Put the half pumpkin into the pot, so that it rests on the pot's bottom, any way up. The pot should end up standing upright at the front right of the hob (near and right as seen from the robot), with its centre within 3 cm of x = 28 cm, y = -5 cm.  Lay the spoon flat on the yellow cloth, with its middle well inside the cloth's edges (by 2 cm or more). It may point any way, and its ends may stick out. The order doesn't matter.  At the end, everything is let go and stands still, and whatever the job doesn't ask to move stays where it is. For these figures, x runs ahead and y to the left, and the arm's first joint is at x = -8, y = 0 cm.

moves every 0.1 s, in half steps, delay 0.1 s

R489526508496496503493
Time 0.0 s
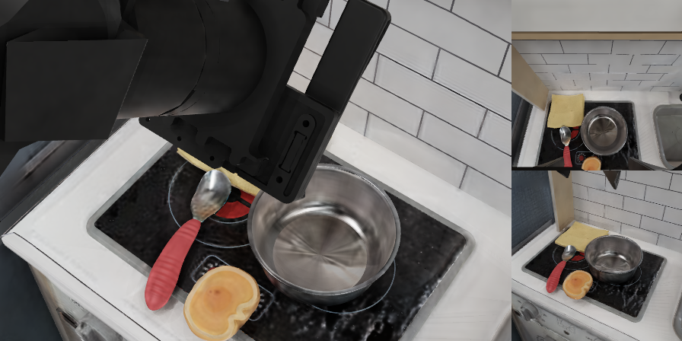C555 R501593323543568560581501442074

R476554516492492503493
R468574519491490505500
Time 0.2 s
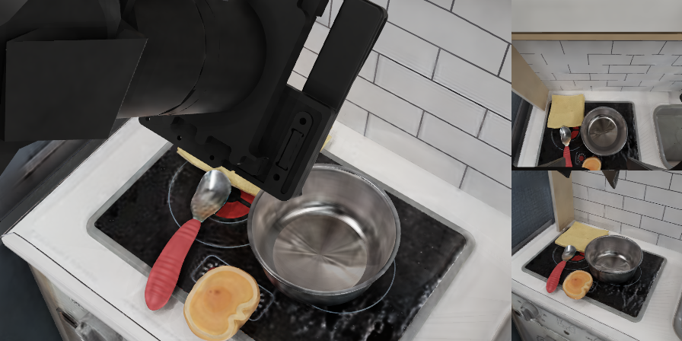C555 R500594324542567561582501443063

R462596518487488508496
R466598517485488506493
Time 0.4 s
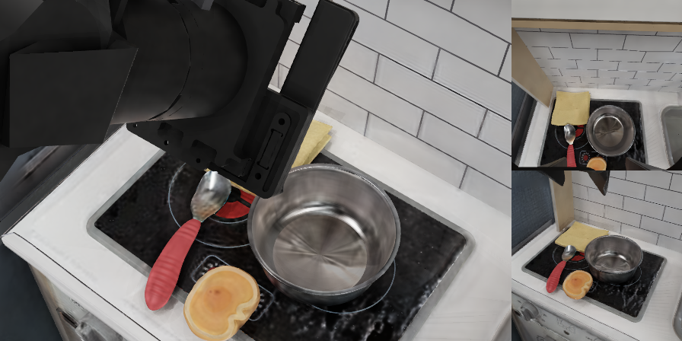C555 R497600325538570561584500446062

R471590521487490506500
R469592525487490506496
